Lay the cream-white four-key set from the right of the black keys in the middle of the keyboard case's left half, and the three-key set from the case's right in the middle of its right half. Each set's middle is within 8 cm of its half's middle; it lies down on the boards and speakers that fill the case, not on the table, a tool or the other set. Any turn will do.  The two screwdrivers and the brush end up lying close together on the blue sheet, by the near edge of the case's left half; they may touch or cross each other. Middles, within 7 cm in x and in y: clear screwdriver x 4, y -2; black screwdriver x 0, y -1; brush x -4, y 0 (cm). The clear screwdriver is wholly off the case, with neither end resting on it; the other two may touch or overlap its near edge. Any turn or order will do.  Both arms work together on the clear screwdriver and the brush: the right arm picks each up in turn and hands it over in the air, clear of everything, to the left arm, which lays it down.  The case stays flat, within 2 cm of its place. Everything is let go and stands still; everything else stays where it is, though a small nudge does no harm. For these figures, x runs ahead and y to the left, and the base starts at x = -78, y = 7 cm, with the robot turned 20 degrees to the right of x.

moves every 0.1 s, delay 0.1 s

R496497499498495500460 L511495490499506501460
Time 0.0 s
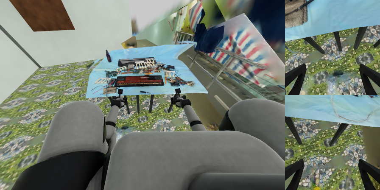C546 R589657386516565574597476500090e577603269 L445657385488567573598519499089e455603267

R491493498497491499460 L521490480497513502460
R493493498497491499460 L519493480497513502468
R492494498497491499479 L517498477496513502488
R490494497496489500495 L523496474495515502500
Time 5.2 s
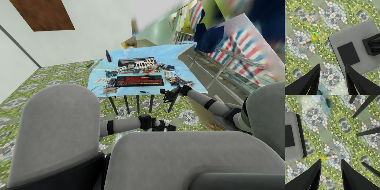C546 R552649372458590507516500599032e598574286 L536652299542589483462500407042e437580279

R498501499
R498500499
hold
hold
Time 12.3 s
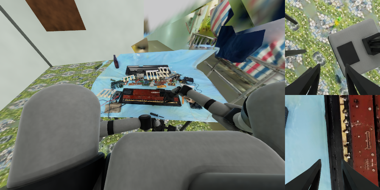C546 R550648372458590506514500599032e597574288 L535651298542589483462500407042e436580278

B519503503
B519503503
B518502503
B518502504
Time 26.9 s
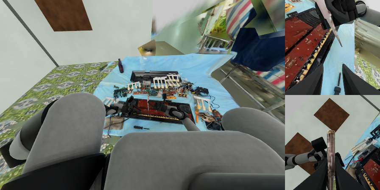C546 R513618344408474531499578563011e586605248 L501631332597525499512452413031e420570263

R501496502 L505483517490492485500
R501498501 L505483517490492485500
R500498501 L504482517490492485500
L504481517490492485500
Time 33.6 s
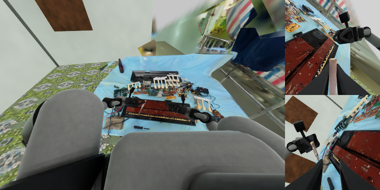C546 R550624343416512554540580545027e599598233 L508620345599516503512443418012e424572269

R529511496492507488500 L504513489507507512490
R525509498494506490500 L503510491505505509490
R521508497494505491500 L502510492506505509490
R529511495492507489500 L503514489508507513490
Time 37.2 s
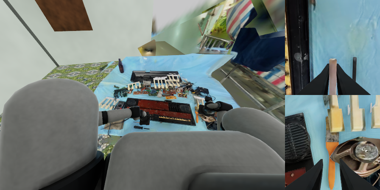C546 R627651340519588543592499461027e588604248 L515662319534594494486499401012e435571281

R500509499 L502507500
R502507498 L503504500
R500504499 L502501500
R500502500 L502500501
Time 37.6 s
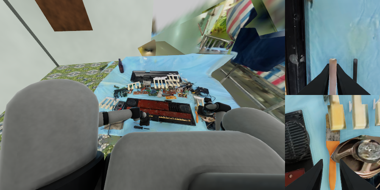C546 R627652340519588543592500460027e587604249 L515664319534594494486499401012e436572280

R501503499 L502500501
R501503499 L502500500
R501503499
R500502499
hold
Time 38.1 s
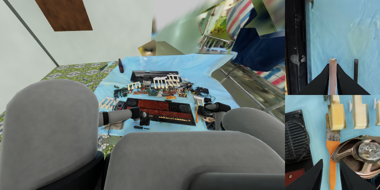C546 R627652340519588543592500461027e587605248 L515664319534594495486500401012e436572280

hold
R499502497 L500501500500500500514
R498504495 L500500500500500501514
R498503495 L500500500500500500511
R498502495
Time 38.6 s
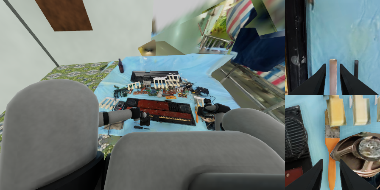C546 R627655338518589542592500460027e586605247 L516664319534594495485500401024e436572280

R498500496e490505497
R499501496e489505498
R497502495 L500498500
R499502493 L500495500
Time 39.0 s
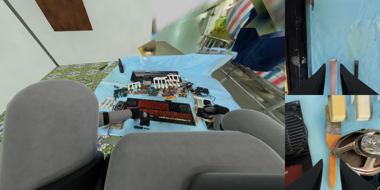C546 R626655337518588543592500461027e584606246 L516664319534594495485500401024e436572280

R499501494 L500494500
R499502494 L500493500
R499501494 L498493501
R499501495 L498493501
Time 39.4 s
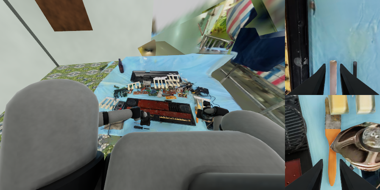C546 R625657334518589542592499461027e583607244 L517661319535594495485501401024e435572281

R499501496e491504497 L498493500
R499502496e491504497 L498493499
R499502496 L498494499
R500504496 L498494498
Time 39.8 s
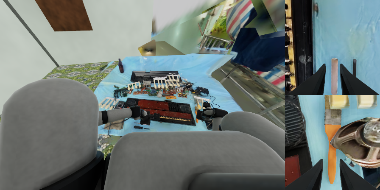C546 R624659332518589542592500461027e581608242 L517659320535594496485501401024e435570281

R500503498 L498493498
R500504498 L499494498
R500505498 L499494499
R500505500 L498493498
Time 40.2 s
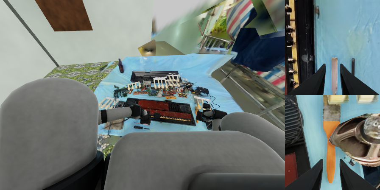C546 R625659332519588543592499461027e580608241 L517656320535594496485501401024e434569281

R499507499 L498493499
R499507499 L498497499
R499507499 L498499498
R499506500 L498500498
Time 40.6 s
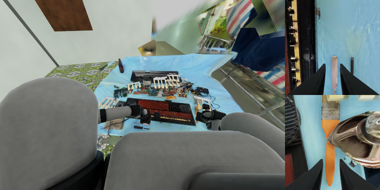C546 R625662332519588543592499461027e580608241 L517655320535594496485501401024e434568281

R499506500 L498500498
R500506500 L499500498
R499506500 L498500498
R499505500e494502502
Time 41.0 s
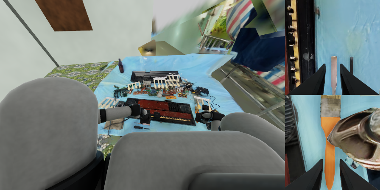C546 R625664332519588543592499461027e580608241 L517655319535594495485501401024e434568281

R499505500
R500500500500500500500
hold
R500499499
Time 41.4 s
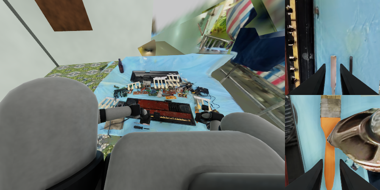C546 R625665332519588543592499461027e579608241 L516655319535594495485500401024e433568281

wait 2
R499498499
R498498500
R498499499500500500473
R499499499500500500473
R499499500500500500485
R500499500500500500486
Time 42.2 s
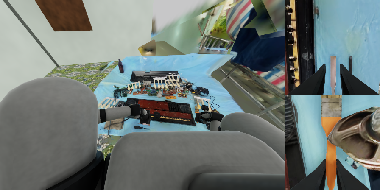C546 R624665332519588543592499461016e580608241 L516655319535594495485500401024e433568281

R500499500500500500486
R497497501500495500490
R494495503500489500490
R494494503500485500490
R496494503500485499490
R498490502500491499490 L500491502497496494528
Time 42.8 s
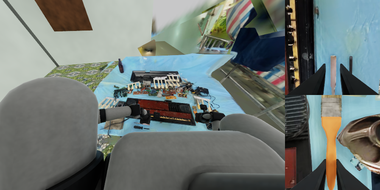C546 R622663332511588545597499478016e585606238 L516655319535594495485500401024e432568280

R499485502501497500490 L500481504493493487528
R498474502 L497480511493492486515
R500465501 L495486509492492487500
R499473502 L498492504494495491500
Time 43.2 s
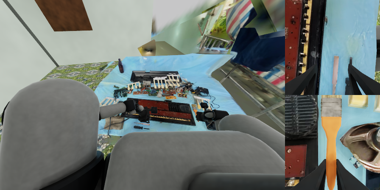C546 R621654332510588546598499480016e588605236 L516647323552585491495492400051e429566277

R485483504503496506490 L498492507495495491500
R471486505505494512490 L499488510494494488500
R476487504505495509490 L496491511495494491500
R475491503505495510490 L494494509494494492500
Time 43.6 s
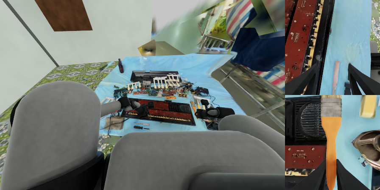C546 R613648334498586551599510487016e588604235 L515641327563577489501485401051e426566275

R469491504506494513490e501499492 L497490510494494489500
R472491504506495511490e502498493 L495492511496494491500
R475490504506495509490 L495493510495494491500
R472488505506495511490 L497490511493494488500
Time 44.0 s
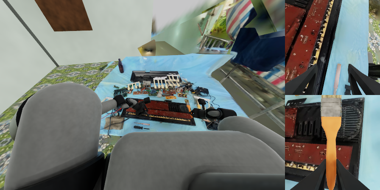C546 R601645335480581556596527495016e588605233 L515637330575565489506477403051e425567273

R473489505506495510490 L495491512495494490500
R473489506506495511490 L495492511495494491500
R467489505506494513490 L497490511493494489500
R472489505506495511490e502499495 L496492512495494491500
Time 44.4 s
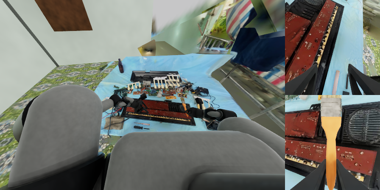C546 R589641337463572559591542505016e587605231 L513632335585552490509467406051e424568272

R470489505506495511490e503498495 L496491511495494491500
R470491504506495512490 L497488511494493488500
R474493504505495510490 L496492512495494490500
R472491504505495511490 L497492511495494491500
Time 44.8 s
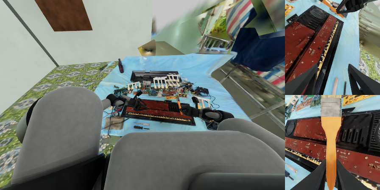C546 R578637338450561561583554514016e586605230 L512627338591541493512459409051e424570271

R467488505507494513490 L497488513494493489500
R471490504506495512490 L497489513495494490500
R472490504505495512490 L497491512495494490500
R468488505506495513490 L497489512494493488500
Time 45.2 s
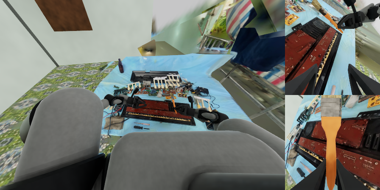C546 R565633339435546560571565526016e585606229 L510622343597526498512449415051e425572271

R472490504506496511490 L497491512495494490500
R474489505506496511490e502499501 L497491512495494491500
R469489505506494514490e503499503 L497488514494493489500
R473492503505494511490 L496490512495494490500
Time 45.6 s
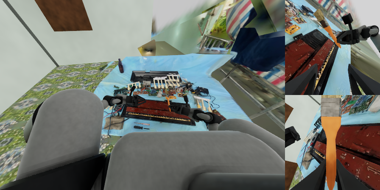C546 R551629341423528558555575537016e583606230 L509616348599510506511441420051e426574270

R476489505505495510490 L496493511494494491500
R471487506507495512490 L496490512493493489500
R473489505506495511490 L496491512495494491500
R475490506505496511490 L496492511495494491500
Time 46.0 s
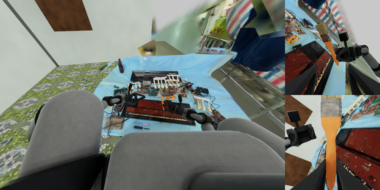C546 R540625341416511553540579546016e582607232 L508611352599498513508434425051e427576270

R472488507506495512490 L496490513493493489500
R474489506506495511490 L496493512494494491500
R476490507506496510490 L496493512494494491500
R474490507506496511490 L495492513494493490500
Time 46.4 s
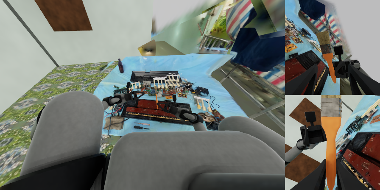C546 R530622343412496547525581553016e580608235 L507606356597486520503428431051e428578269

R474489505506496511490 L496493512494493491500
R488493505504498505490 L497499507496496495500
R491494504503498504490 L498503503
R488494504503498505490 L498503503
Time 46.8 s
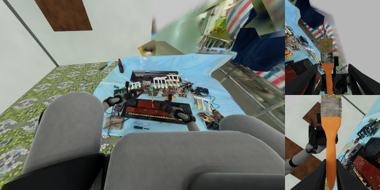C546 R521618344411482542512579559016e577609239 L506603359594477526500424435051e429580269

R487495503503498506490 L498503502
R490495504502499504490 L498503502
R493495504502499503490 L498503501
R493496503502499503490
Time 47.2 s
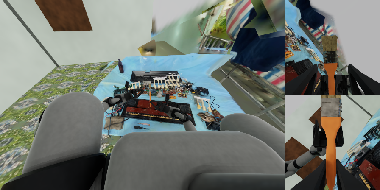C546 R517617344411476539505579562016e575610241 L506604360594477527500424436051e429581269

R494497503502499503490
R493497503502499503490
R493496503502499503490
R496497503
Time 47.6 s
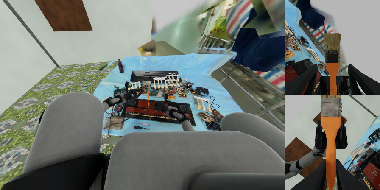C546 R514616345411471537501578563016e574610242 L505604360594477527500423436051e429581269

R499498502
R501499502
R501499502
R501499502
R501499502
hold
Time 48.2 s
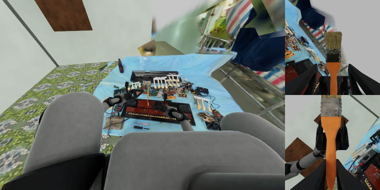C546 R514616345411471536500577563016e574610243 L505604360594477527500423436051e430581269

hold
hold
L509497502
L515495503
L514495502
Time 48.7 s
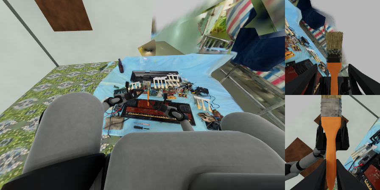C546 R514616345412471536500577563016e574610243 L507604361593477529501423436051e430581269

L513496500499501500500
L513494501
L514493501
L511494501
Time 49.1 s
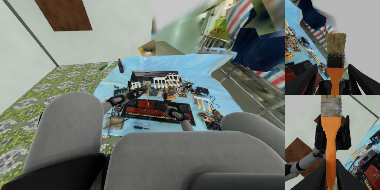C546 R514616345412471536500577563016e574610243 L511603362593478529501423437051e432582270

L509496500
L509497500
L510497501
L510497501
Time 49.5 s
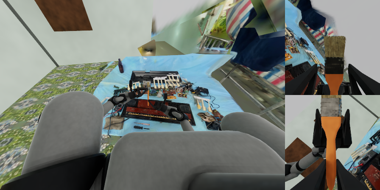C546 R514616345412471536500577563016e574610243 L514602362593477529500423437051e433583271

L507497500
L504499499500500501460
L503500499500501501460
L503499498500501501464
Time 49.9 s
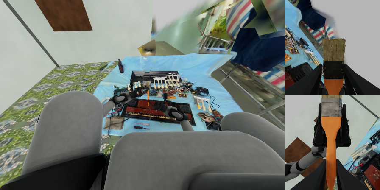C546 R514616345412471536500577563016e574610243 L515602363593477529501423437033e434583272

L503499498500501501467
L502500499500501501467
L502500499500501500467
L501500499
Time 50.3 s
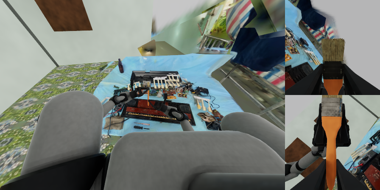C546 R514616345412471536500577564016e574610243 L515601363593478529501423437033e434583272

L501500499
L501500499
hold
R500501500500500500517
R500500500500500500517
R500500500500500500514
L499499502
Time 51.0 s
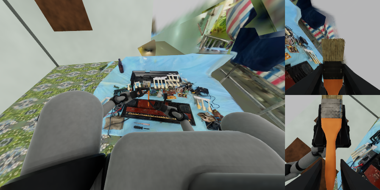C546 R514616345412471536500577564031e574610243 L516602362594478528501422437033e434583272

L499499502
L499499501
hold
R511504496
R522507492
R530510493499501498509 L489503496504503506490
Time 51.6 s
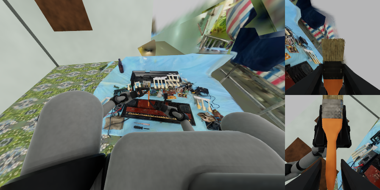C546 R517616345412470536501577564031e575610242 L516602362594478528500422437033e433582272

R530512493498502497509 L479507491507507513490
R531510498497505492505 L477511488509508516490
R532509501495507487500 L482510486509508515490
R533508506493509485500 L490513481508508515490
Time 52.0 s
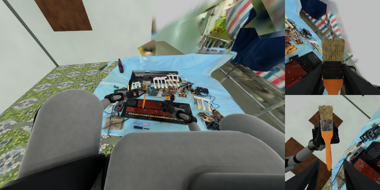C546 R531620345412482544514578561039e579608239 L509606357599494516507430429033e429577272

R533509508493509485500 L494515479509509515490
R519507504496505491500 L498510487505506508490
R520506504496505491500 L500511486505505508490
R527508507494508487500 L502516479508507512490
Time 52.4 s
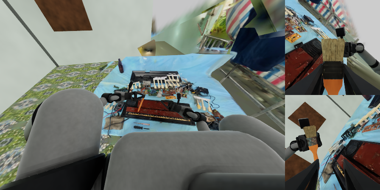C546 R540622348415499553532578553039e582607237 L508611351599509507511439422033e425573271

R522505506496506491500 L501511485505505509490
R519504505496505492500 L499511487505504509490
R527507507494507488500 L500516481508506513490
R522503506496505490500 L501511485505505509490
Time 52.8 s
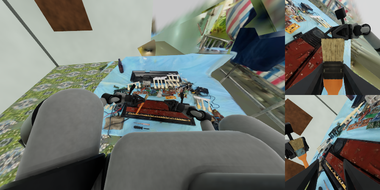C546 R552625351423516562550575543039e583607237 L509618343597525499512448415033e423570269

R520502507497505490500 L500511486505505509490
R527507508494508487500 L501516481508507513490
R522504506496506490500 L502510485505504508490
R521502508497505490500 L501510486505504508490
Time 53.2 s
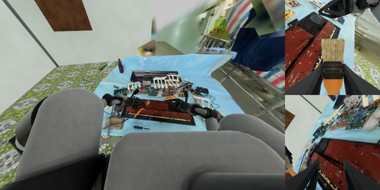C546 R560626354431528566562570535039e585606239 L509623337593536494512455411033e422568268

R529507509495507487500 L499517482508506513490
R523505507496506490500 L501511485505505509490
R524504507496506489500 L500511486505505508490
R530508508494508486500 L499517482508507513490
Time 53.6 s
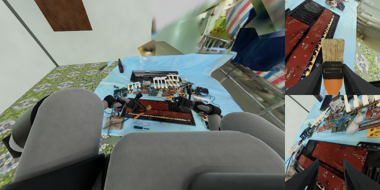C546 R569628358442542570575561525039e586606242 L509628330586551491510466406033e420565268

R522504506497506490500 L501511485504505509490
R524502507497506490500 L501510486504504509490
R532508508494508487500 L499516483508506513490
R524504507496506490500 L502510484505505508490
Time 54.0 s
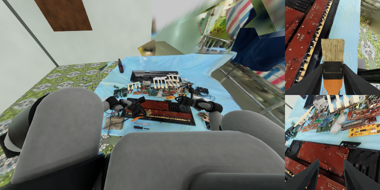C546 R579630361457555572586549514039e587605245 L510635323575565488506476403033e420564267

R525503508497506490500 L500511486505504508490
R532508508494508486500 L498517483508506513490
R524506505495506490500 L501511484504505508490
R521503507496506490500 L501510487505505508490
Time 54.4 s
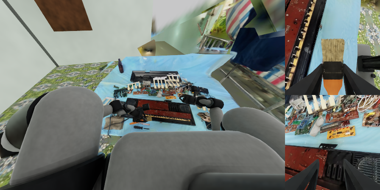C546 R590631365472562573593536504039e588604250 L510640315566574487501482402033e420563267

R530507508494508486500 L499515485509506513490
R522505505496506491500 L503509485505505508490
R521502507497506491500 L505508486505505507490
R531507507494508487500 L500515485508506512490
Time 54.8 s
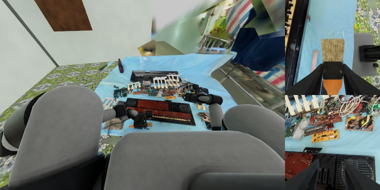C546 R599633368489570571597522494039e589602255 L508646310552585490496491400033e421564267

R522505506496505491500 L505509485505505507490
R521503507497506490500 L504510489505505508490
R527508507495508487500 L500515491508506512490
R521505505496506491500 L504511489505505507490
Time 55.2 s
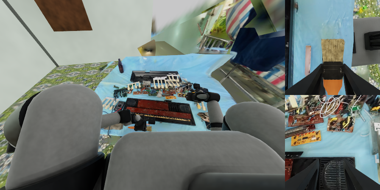C546 R610636370508575566598505483039e589601259 L509652303538592493487497401033e423565269

R511508504499503496500e491502508 L502512496503502503490
R507517502499502497500e489504504 L499515501503500502490
R503520502 L499517496501500502490
R502514500 L502511494
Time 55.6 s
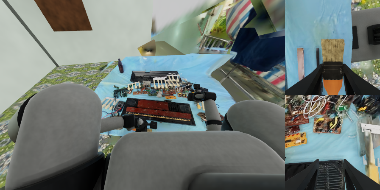C546 R614641372514575565598500479039e587601262 L509657302534594495485500401033e425568269

R500505500 L502510496
L501510499
Re494503501 L501510498
Re493503502 L502508499
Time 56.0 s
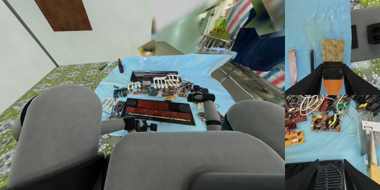C546 R614642372514575565598499480039e587601263 L509661301533594494485499401033e426570269

R498502499 L502508499
R502500499 L502508500
R502500499 L502508501
L501505501
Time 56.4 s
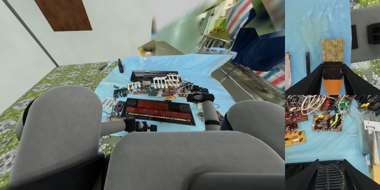C546 R613642372513575565598500480039e586601263 L510664300533594494485499401033e427572269

L501502501
hold
hold
hold
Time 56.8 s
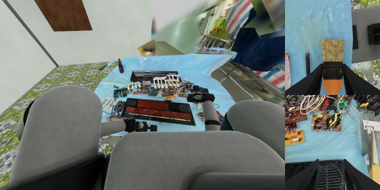C546 R614642372514575564598500480039e586602263 L510664300534594494485499401034e427572269

hold
hold
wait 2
L499501500500500501514
L499501500500500501514
